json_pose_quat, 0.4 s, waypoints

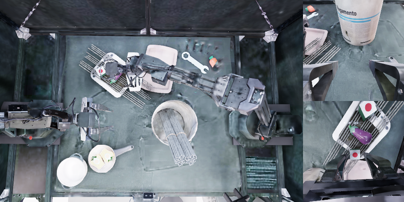R 199 78 70, 0 28 -96, 100 5 1, 52. L 18 144 143, 1 -83 -55, -100 -1 -1, 52. Camera 3 -2 882, 12 -2 -99, 1 -100 2
{"right": {"position": [0.199, 0.078, 0.070], "rotation": [0.098, -0.680, -0.719, -0.101], "gripper": 0.052}, "left": {"position": [0.018, 0.144, 0.143], "rotation": [0.330, 0.624, -0.622, 0.339], "gripper": 0.052}}

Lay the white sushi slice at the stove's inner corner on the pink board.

{"right": {"position": [0.198, 0.075, 0.056], "rotation": [0.092, -0.682, -0.720, -0.090]}}
